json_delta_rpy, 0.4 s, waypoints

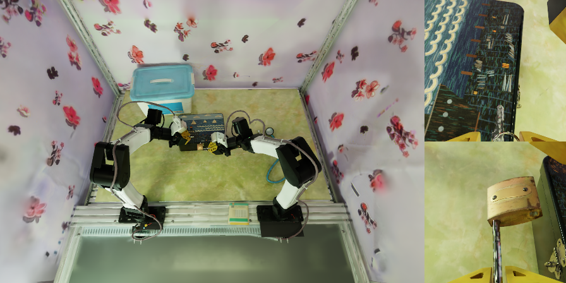R 275 3 113, -4 91 -41, 99 9 10, 4. L 331 107 129, 14 -86 -49, -98 -20 7, 18. Camera -165 -3 950, 50 -1 -87, -1 -100 0

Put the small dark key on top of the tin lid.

{"right": {"position": {"x": -1.1, "y": -1.5, "z": -2.2}, "rotation": {"roll": -0.4, "pitch": -24.2, "yaw": 2.2}, "grip": 0.00}, "left": {"position": {"x": 50.7, "y": -12.2, "z": -19.9}, "rotation": {"roll": 4.3, "pitch": -1.3, "yaw": 8.6}, "grip": 0.13}}
